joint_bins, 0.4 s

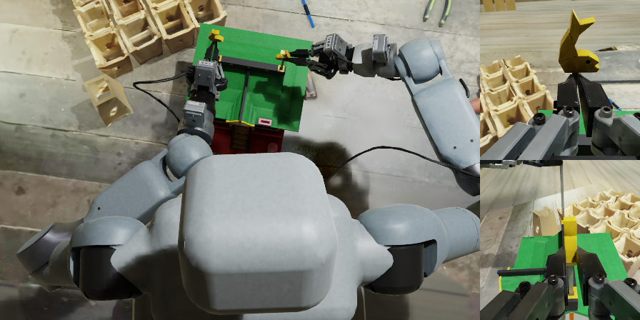R joints -48 38 4 93 34 -6 -60, 448 -108 397, 20 91 -37, 98 -22 0, 10. L joints 63 -55 16 -126 -34 18 -47, 474 60 431, 95 -18 -26, -19 -98 0, 4. Camera 13 18 1544, 17 -1 -99, -3 -100 0

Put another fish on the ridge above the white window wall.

127 130 126 124 126 132 128 0 128 128 128 128 128 128 128 0
